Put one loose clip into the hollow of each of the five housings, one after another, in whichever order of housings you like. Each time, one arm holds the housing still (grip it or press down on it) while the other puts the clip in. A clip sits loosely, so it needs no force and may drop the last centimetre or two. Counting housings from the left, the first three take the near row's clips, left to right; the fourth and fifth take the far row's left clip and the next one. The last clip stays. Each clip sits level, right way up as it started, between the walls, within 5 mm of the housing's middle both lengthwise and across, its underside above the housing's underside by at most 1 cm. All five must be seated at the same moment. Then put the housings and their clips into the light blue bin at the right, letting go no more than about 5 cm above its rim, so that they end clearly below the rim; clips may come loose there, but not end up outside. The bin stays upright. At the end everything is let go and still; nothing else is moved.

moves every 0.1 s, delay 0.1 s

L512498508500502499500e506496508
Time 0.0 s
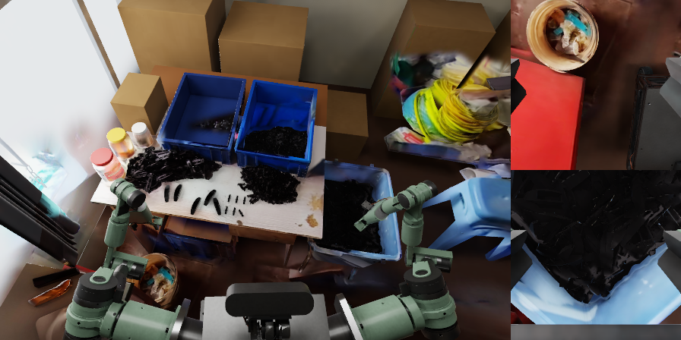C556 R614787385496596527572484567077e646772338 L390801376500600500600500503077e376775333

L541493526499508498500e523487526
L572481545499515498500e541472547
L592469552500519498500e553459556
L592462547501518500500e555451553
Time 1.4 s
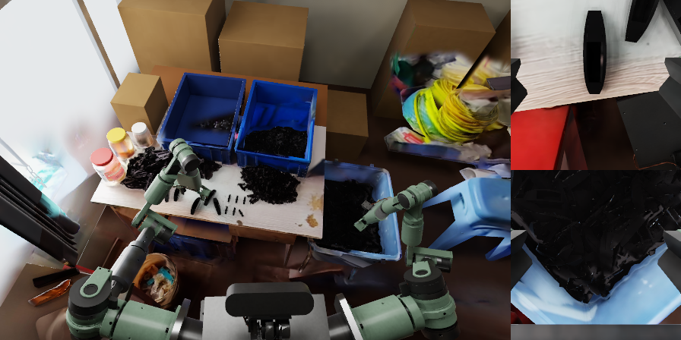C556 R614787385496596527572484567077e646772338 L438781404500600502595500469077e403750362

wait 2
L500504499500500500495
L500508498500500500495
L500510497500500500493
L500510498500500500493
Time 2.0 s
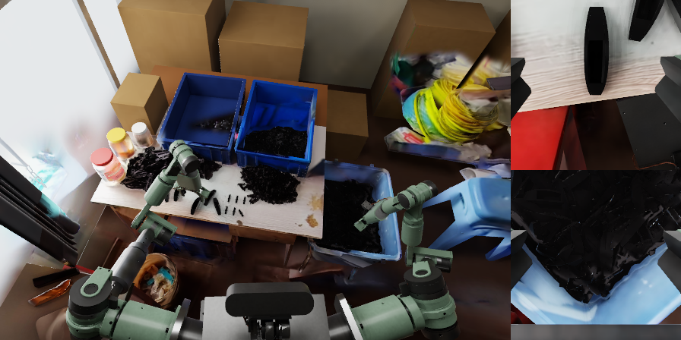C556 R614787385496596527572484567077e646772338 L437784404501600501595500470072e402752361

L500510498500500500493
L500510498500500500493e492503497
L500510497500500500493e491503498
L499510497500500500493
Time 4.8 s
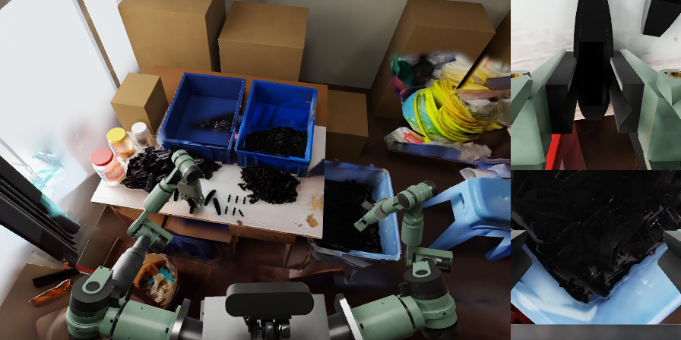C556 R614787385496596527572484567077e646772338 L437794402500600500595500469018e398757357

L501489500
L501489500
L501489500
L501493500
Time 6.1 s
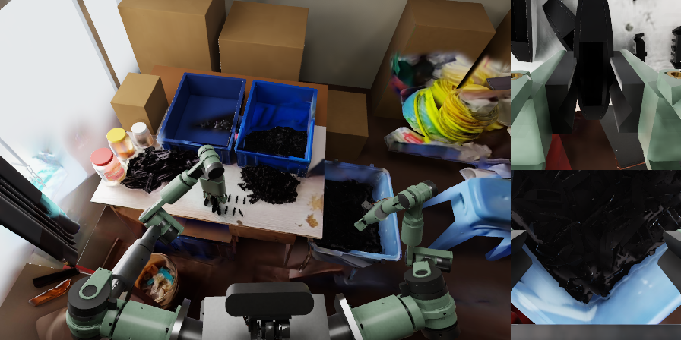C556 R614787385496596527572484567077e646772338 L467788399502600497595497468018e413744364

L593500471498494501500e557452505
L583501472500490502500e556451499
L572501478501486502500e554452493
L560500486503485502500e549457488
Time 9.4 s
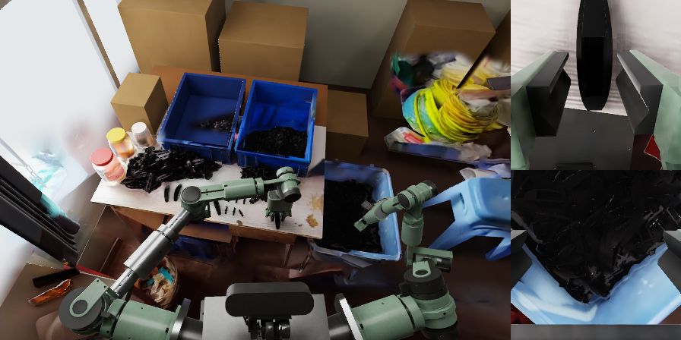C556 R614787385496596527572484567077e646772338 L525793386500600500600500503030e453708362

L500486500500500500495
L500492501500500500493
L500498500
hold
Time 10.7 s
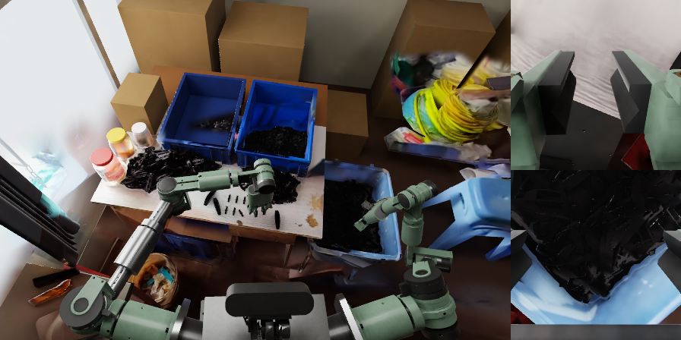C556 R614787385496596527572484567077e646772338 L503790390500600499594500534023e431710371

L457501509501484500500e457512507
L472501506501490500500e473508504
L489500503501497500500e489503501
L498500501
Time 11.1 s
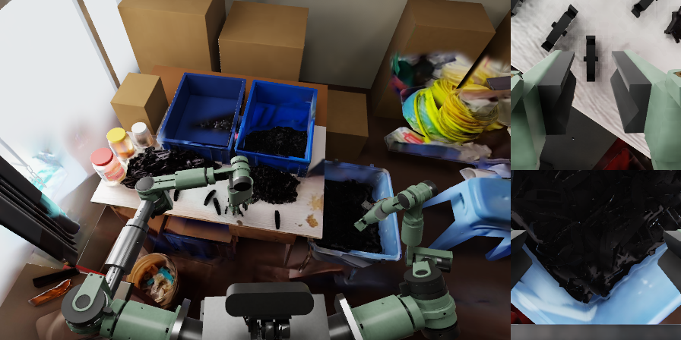C556 R614787385496596527572484567077e646772338 L487790393500600501585500552023e414714374

hold
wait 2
R498500500e499500501
R494502501500502500500e496501502
R487504501500503501500e492502504
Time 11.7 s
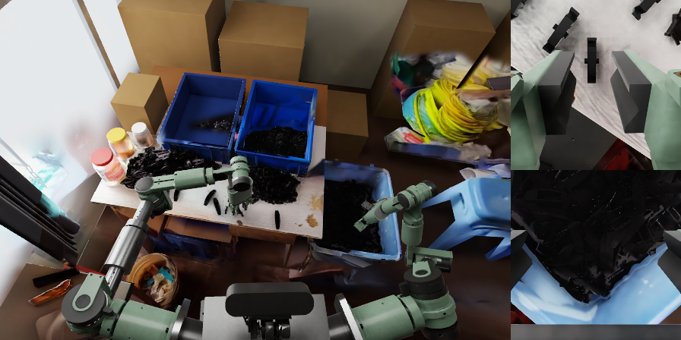C556 R614788385497596527573484567077e646772338 L487790393500600501585500552023e414715374

R480505501500504501500e488502506
R475506502499506501500e484502508
R469507502500506501500e480503510
R464507502501507501500e477503510
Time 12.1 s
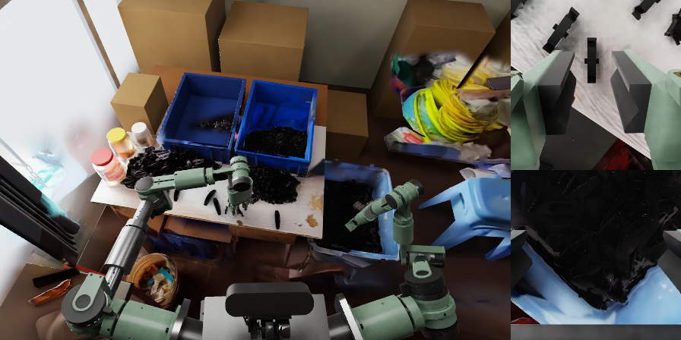C556 R605791385498597526578486560077e641773340 L487790393500600501585500552023e414715374

R461507502501508501500e474502511
R458506501502508501500e472501512
R455505499503508501500e471500512
R454504499504509501500e469499513
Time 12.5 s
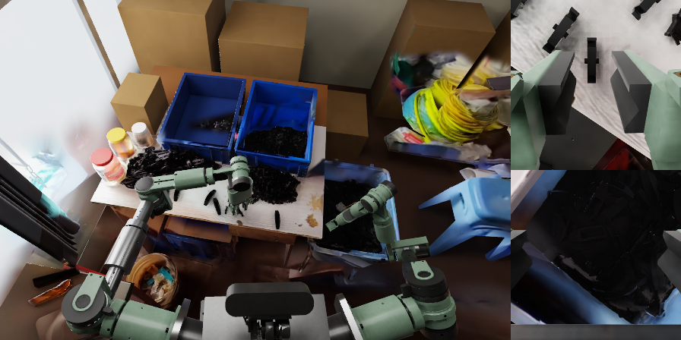C556 R588794385500596529586486549077e629774345 L487790393500600501585500552023e414715374

R453503498505509501500e468497513
R453502497506509501500e468496512
R453500496507509502500e467495512
R454499495509508502500e468494511
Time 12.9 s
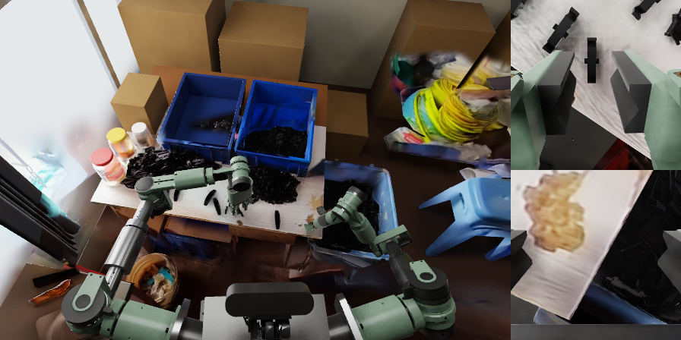C556 R568795383503593536593484533077e616773350 L487790393500600501585500552023e414715374

R456498495510507503500e468493510
R458496494510507504500e469492509
R461496494510507504500e470491509
R464495494511505504500e472490508
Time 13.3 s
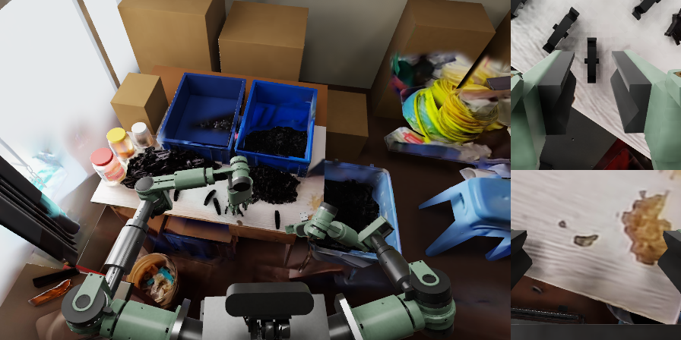C556 R550795380503587549597486518077e602770353 L487790393500600501585500552023e414715374

R467494494511504505500e474490506
R470494494510504505500e476491505
R473495494509504505500e478491505
R476495495509503505500e481491504
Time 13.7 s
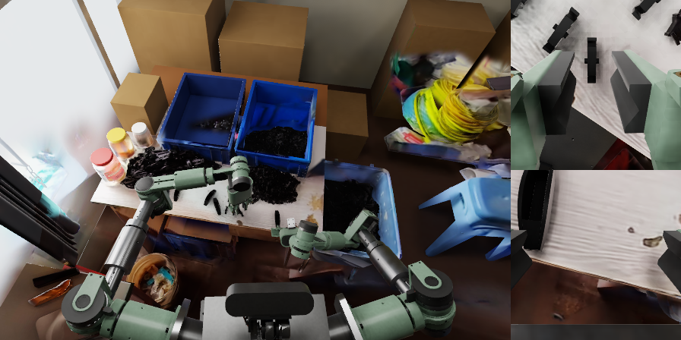C556 R537792378501579562599492508077e592766356 L487790393500600501585500552023e414715374

R481495496508501505500e485493503
R485496497506501504500e489494502
R489497497504501502500e490495501
R494498498e494497501
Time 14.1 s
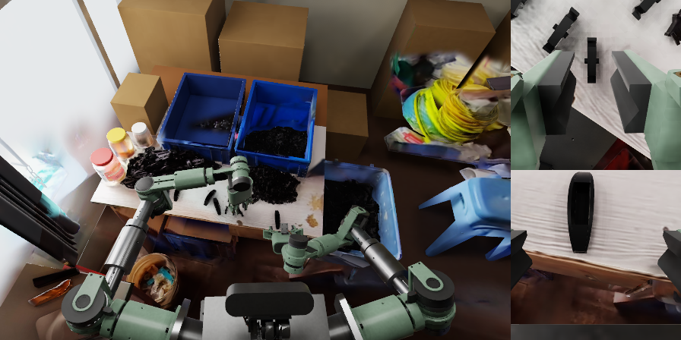C556 R529791376498572570600498504077e586763357 L487790393500600501585500552023e414715374

R498499500e499499501
hold
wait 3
R499502501500500501495 L501504499
R499503502500500501495 L501509498
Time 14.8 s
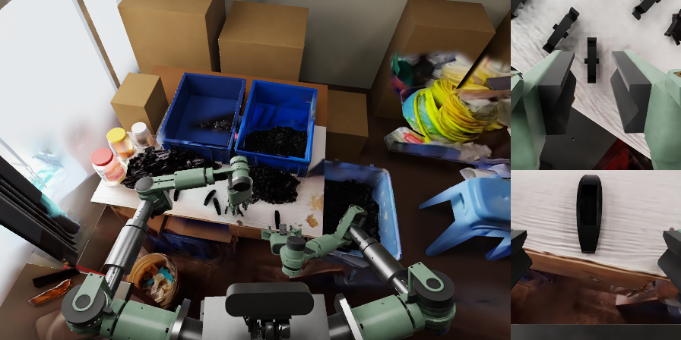C556 R528790376497571570600499505077e584763357 L487790393500600501585500552023e414715374

R499503502500501500495 L501510497500501500500
R499503502500501500493e501514487 L501510497499502500500
R499503502500500500493e502516485 L501509499
R500505502500501501493 L500508500
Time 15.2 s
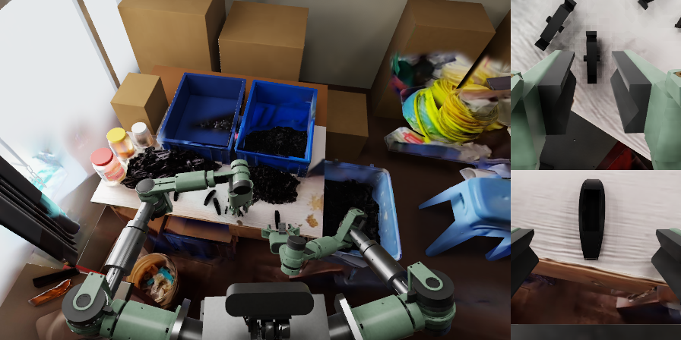C556 R527791377498571571600499504069e585765355 L488794392500600500586500551023e414717374

R499504503500501500493 L500506501
R499503502500501500493 L500504500
R499502501500500500493e501510490 L500502500500500500495
R500502502500500500493e502511488 L500501500500500500495
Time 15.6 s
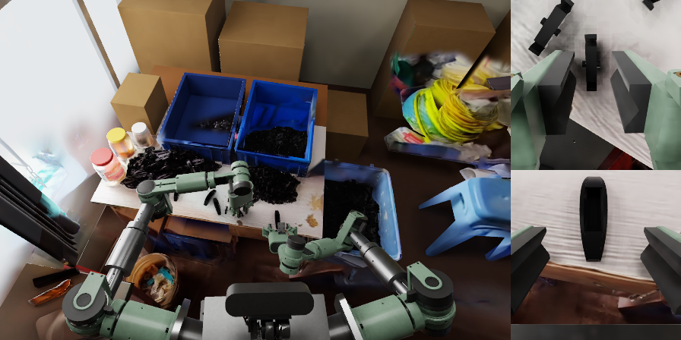C556 R527792378498570571600499503058e586767353 L488796392500600500586500551022e414718374

R500503501500501501493 L500500500500500500493
R500502501500500500493 L500500500500500500493
R500502501500500500493 L500500500500500500493
R500502501500500500493e502507493 L500500500500500500495
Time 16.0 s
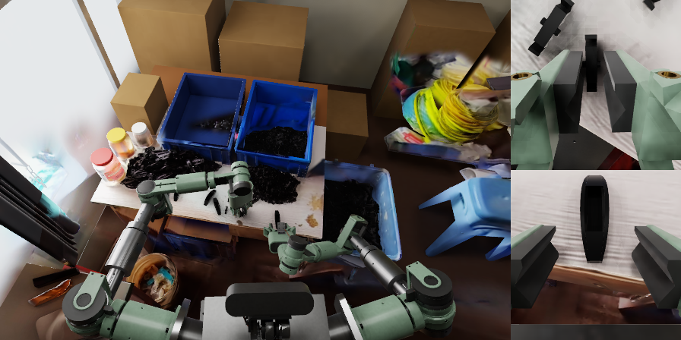C556 R526793379498570571600500503049e586770350 L488796392500600500586500551012e414718373

R500502501500500500493e502508491 L500497500500500500495
R501503501500500500493 L500494499500500500495
R500502501500500500493 L500493500500500500495
R500501501500500500493 L500493501500500500495
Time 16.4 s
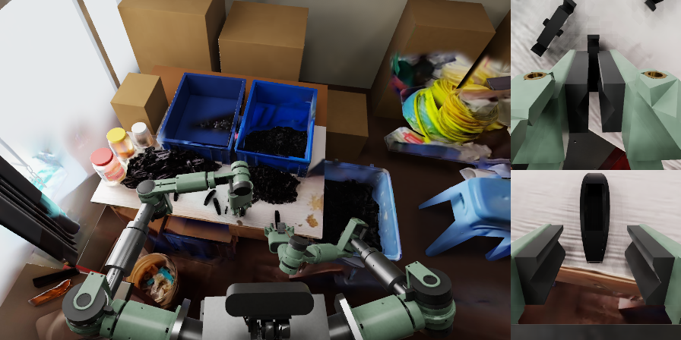C556 R526794379498570571600500503039e587772348 L487795392500600500586500551006e414718374

R500501501500500500494 L500494500500500500495
L500495500501500500506
R500501501e500506493 L500495500
Re500507492 L500495500
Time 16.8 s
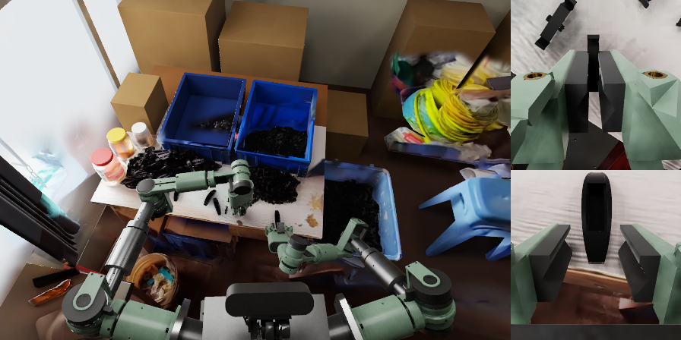C556 R526794380498570571600500503032e587772348 L488793392500600501586500550006e415717374

L500496500
R500501500 L500496500
L500497500
L500497501
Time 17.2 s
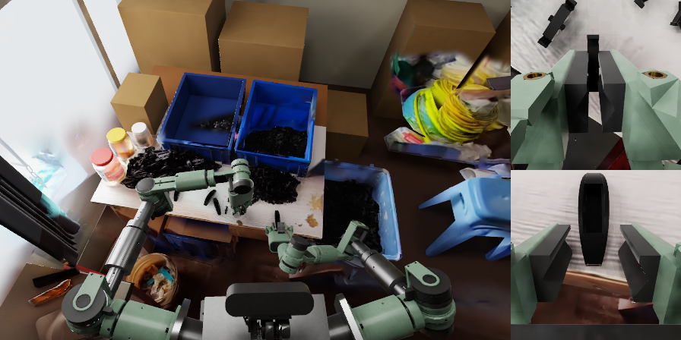C556 R527795380498570571600500503032e587774346 L488791392500600501586500550006e415716374

L499498500
R500501501500500500495 L500498500
R500501501500500500495 L500497500
R500501500500500500493 L500497500
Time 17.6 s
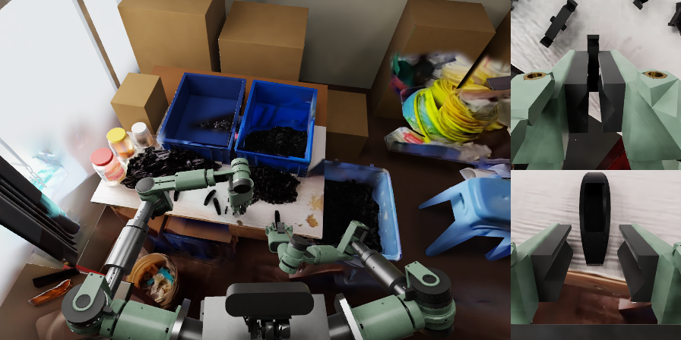C556 R526795380498570571600500503029e587774346 L488790392500600501586500550006e414715374

R500501500500500500493 L500498500
R500501501500500500493e500504495 L500498500
R500500501500500500493e500504495 L500497500
R501501500500500500493 L500497500
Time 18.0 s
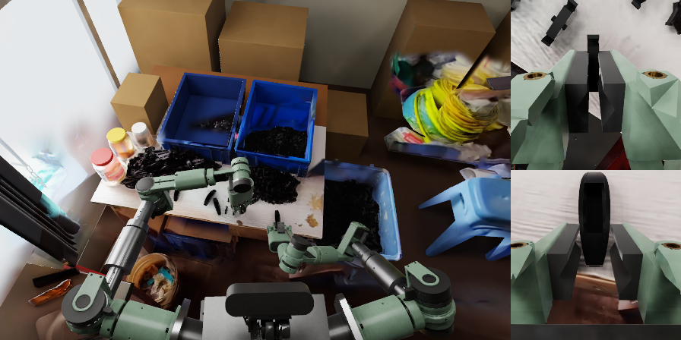C556 R527795380498570571600499503019e588775345 L488789392500600501586500550006e415715374

R500501500500500500493 L499498500
R500500501500500500495 L500498500
R500500501500500500495 L500498500
R500501500500500500506
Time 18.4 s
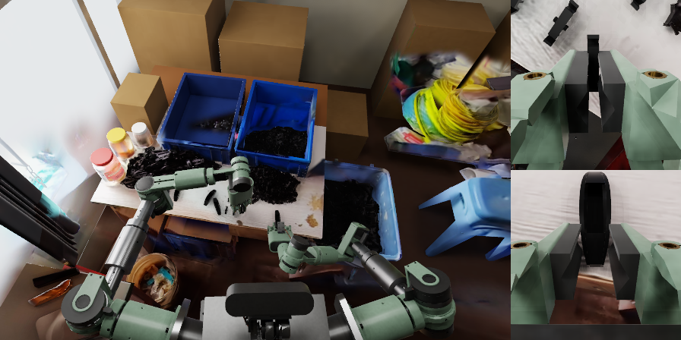C556 R527795380498570571600500503018e588775345 L487789392500600501586500550006e414714374

hold
hold
hold
L506500499499502500500e506499499
L520502497499507500500e521497497
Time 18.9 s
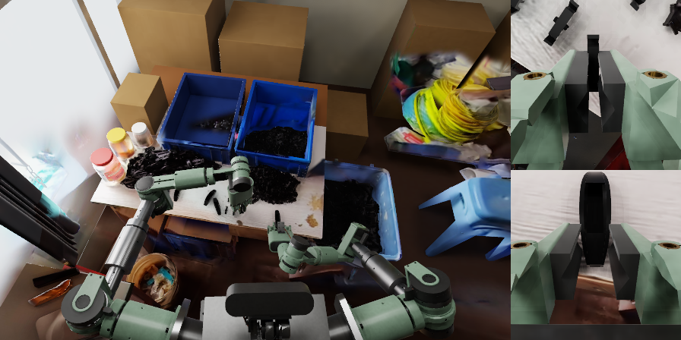C556 R527795380498570571600500503018e588775345 L488788392500600501587500550006e416714374

L537503495499513500500e538494493
L550504492499518500500e552491488
L557504489499520500500e558490482
L556503488500520500500e558489478
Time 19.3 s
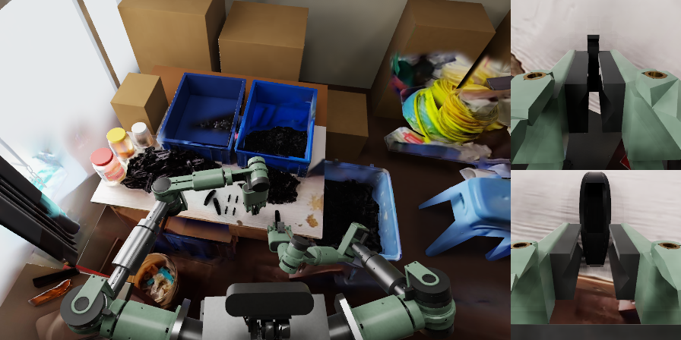C556 R527795381498570571600500503018e588775345 L504790391500600499595500530006e431711371

L550502488501518499500e550490477
L539501490502514499500e539493480
L523500493501508500500e524496486
L509500497500503500500e510498494
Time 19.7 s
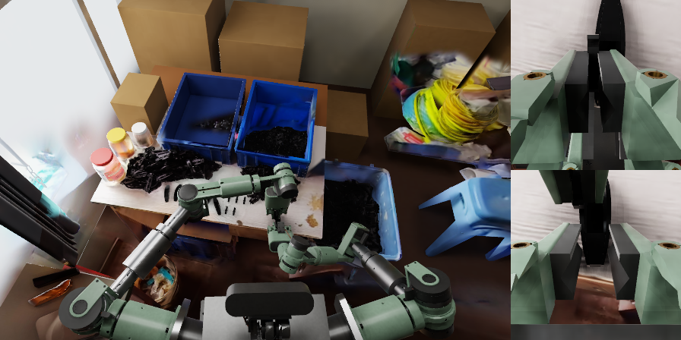C556 R527795381498570571600500503018e588775345 L524791386501600500600499506006e451708363

L502500500
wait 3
L500501499
L500501499500501500500
L500502499
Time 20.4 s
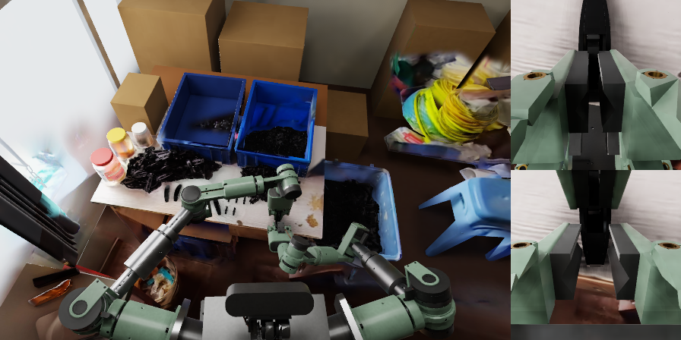C556 R527795381498570571600500503018e588775345 L525791386501600500600499504006e453707362

L500502498500502500500
L500502499e500493501
L500503499e500492501
L500502500
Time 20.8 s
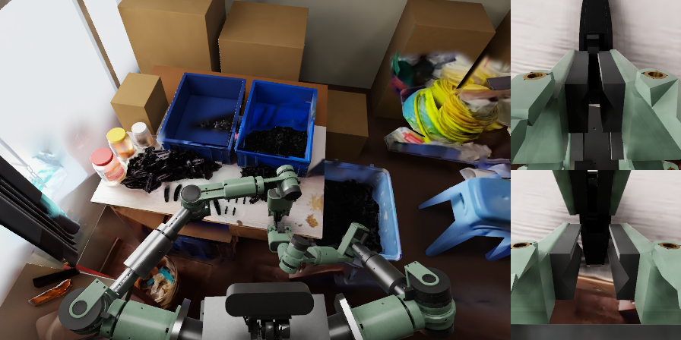C556 R527795381498570571600500503018e588775345 L525792386500600500600500502006e453706362

L500502500
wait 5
L501501499
L501500498
L501500498
L501500498
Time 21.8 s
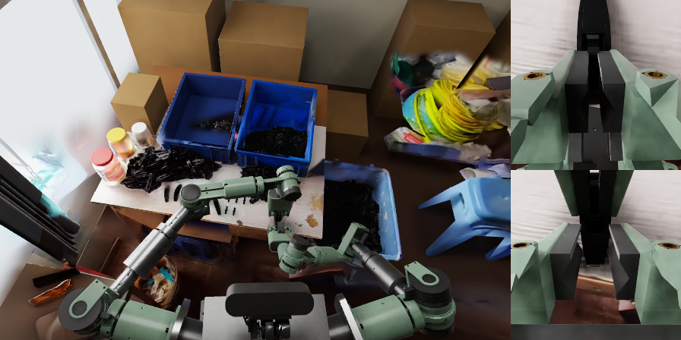C556 R527795381498570571600500503018e588775345 L525792386501600500600499502006e453706362

hold
Le501495500
Le501495500
hold
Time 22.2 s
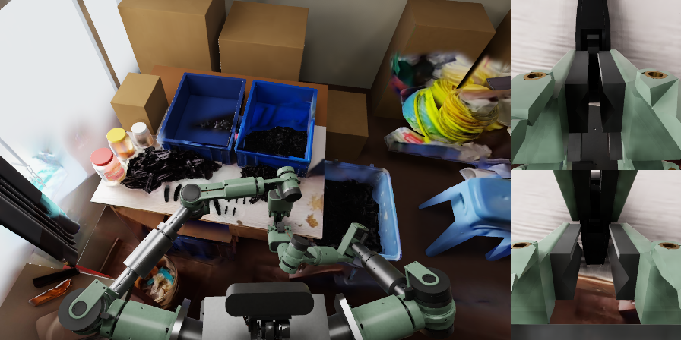C556 R527795381498570571600500503018e588775345 L525792385500600500600500502006e453705362

hold
hold
L500501500500500500514
L500501500500500500511
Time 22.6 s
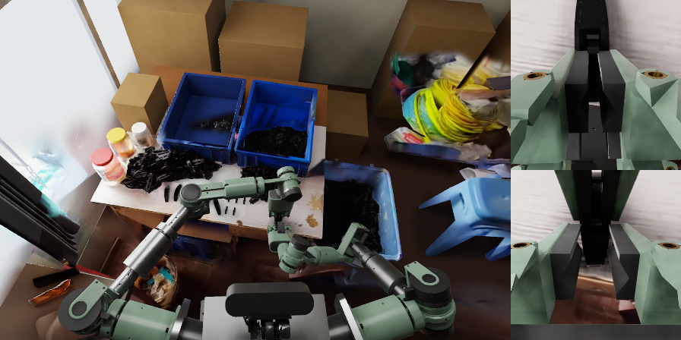C556 R527795381498570571600500503018e588775345 L525792385500600500600500502007e453705362

L500500500500500500508
hold
hold
hold
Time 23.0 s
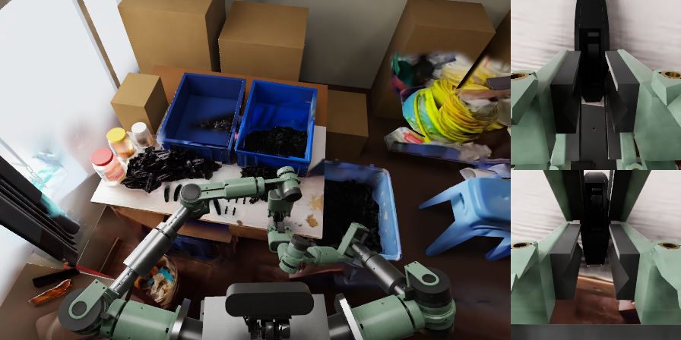C556 R527795381498570571600500503018e588775345 L525792385501600500600499502015e453705362

L500495501
L499490501
L499488501501500500516
L499488501500500500516
L500493501500500500511
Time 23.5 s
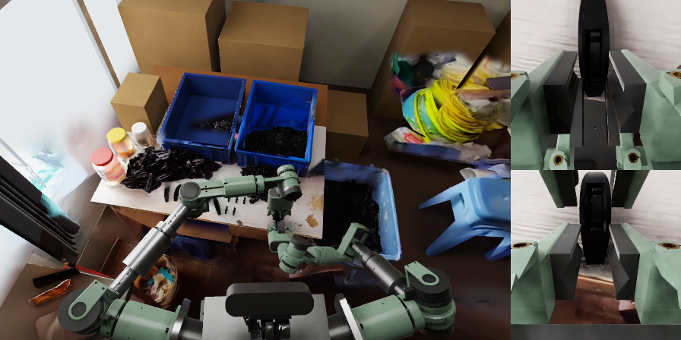C556 R527795381498570571600500503018e588775345 L525789385500600501600500502024e453703363

Le501494499
Le501495499
hold
hold
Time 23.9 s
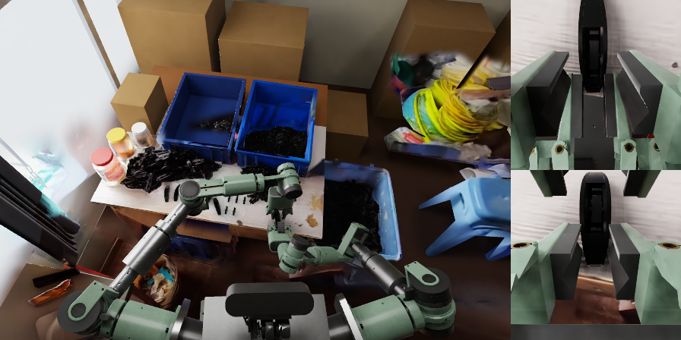C556 R527795381498570571600500503018e588775345 L525788385501600500600499502030e452701363

hold
L493500503500499500500e495500503
L476501510499496500500e478504513
L454502520497493501500e457508523
L434503527497490501500e437512527
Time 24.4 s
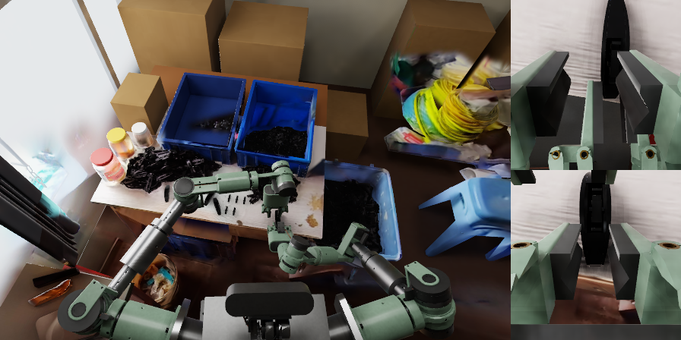C556 R527795381498570571600500503018e588775345 L518787388500600499600500506030e444702366

L420503530499488500500e420514527
L412502527500487500500e412515521
L411501522501487500500e413515512
L418500518502489500500e421512503
